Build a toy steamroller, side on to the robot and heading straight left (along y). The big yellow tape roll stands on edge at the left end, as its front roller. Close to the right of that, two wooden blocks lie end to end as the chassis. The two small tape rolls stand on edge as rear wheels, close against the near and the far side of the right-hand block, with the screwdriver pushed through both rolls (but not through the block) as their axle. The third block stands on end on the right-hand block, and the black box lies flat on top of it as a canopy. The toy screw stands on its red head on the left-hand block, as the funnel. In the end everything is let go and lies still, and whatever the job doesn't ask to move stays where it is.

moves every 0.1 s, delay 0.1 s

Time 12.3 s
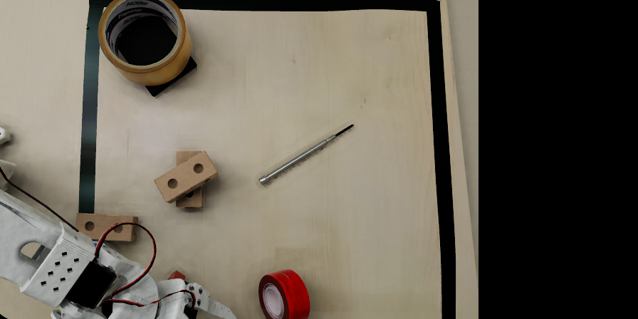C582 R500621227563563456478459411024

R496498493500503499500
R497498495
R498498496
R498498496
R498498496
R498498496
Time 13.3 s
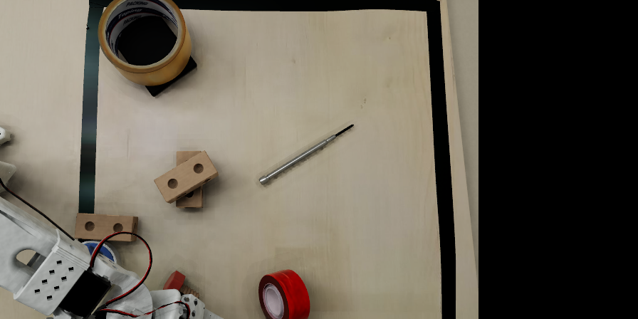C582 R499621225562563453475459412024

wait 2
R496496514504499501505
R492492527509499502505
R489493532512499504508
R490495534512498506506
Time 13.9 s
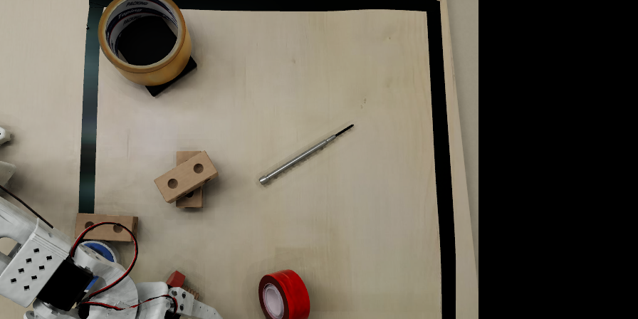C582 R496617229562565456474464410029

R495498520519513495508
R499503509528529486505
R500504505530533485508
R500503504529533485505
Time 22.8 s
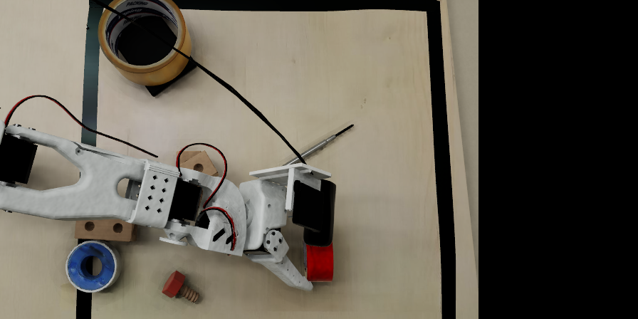C582 R522627251579559482513514598055

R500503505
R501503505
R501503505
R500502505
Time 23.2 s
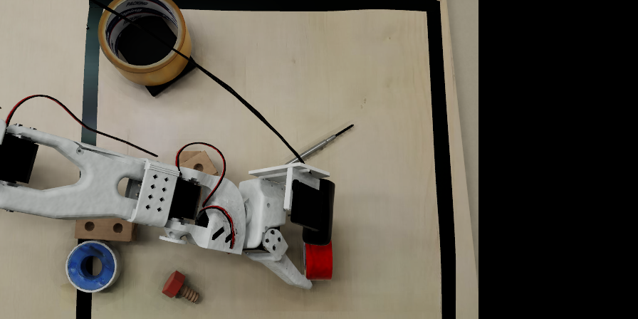C582 R522628252578559482513513598055

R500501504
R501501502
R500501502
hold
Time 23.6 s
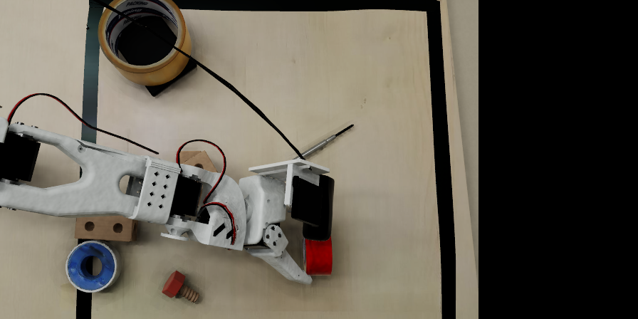C582 R522629252578560483512513598055

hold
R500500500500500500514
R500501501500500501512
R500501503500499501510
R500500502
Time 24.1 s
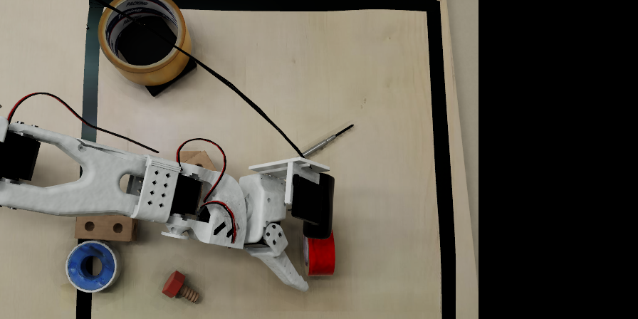C582 R522629253578560483511513599065

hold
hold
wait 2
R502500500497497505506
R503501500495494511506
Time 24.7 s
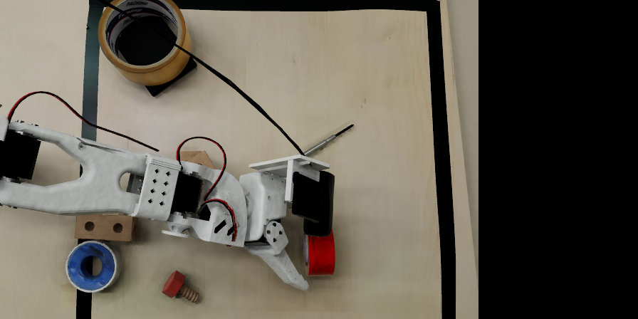C582 R522629253578561484511513599066

R503499501494492511500
R501499502494492511500
R500499495497497507493
R500498488499502501493
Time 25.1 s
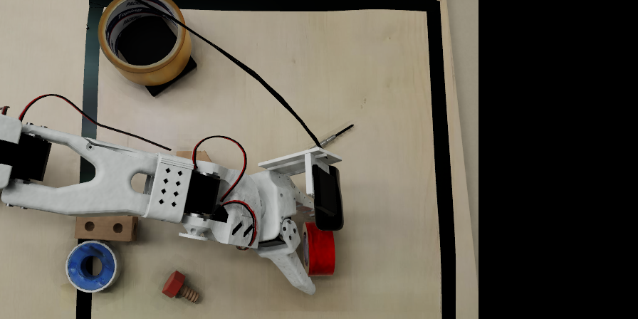C582 R523629254568572486500519598070

R499499490499502500495
R499500495
R499501495499501501460
R499501495499501500460
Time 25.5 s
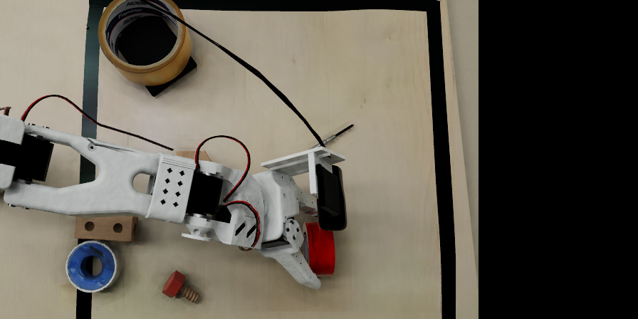C582 R523628254568571486500519598059

R499502497499500501460
R499501497499500501460
R499501497500500501460
R499494498500500500490
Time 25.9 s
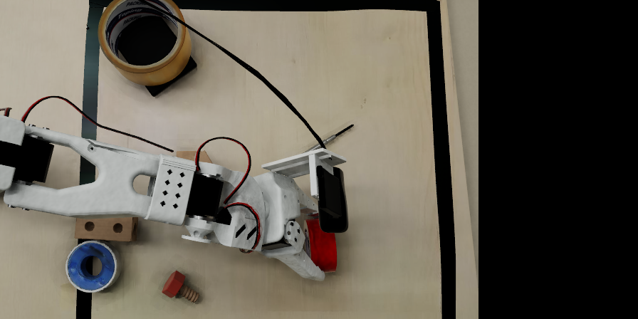C582 R523628253569571486500520598054

R500486498
R500484498
R502481499
R503484499499500497490
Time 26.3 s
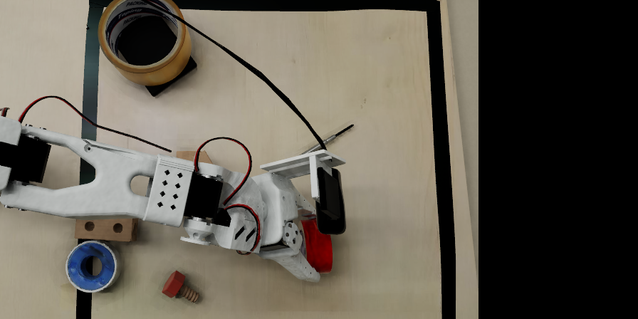C582 R522627253565575486499519598054

R503490499499500497490
R502493498
R502493499
R502494499
R502494499
R501495499
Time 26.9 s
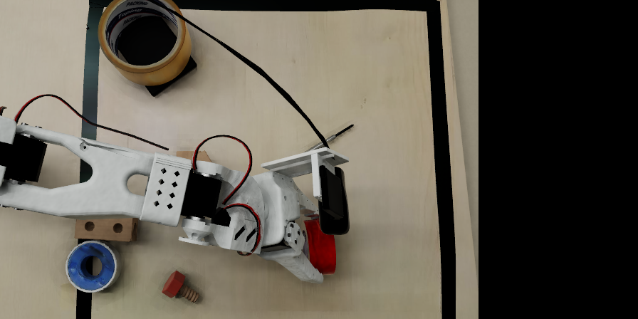C582 R522624253566573486500519598054

R501496499
hold
hold
hold
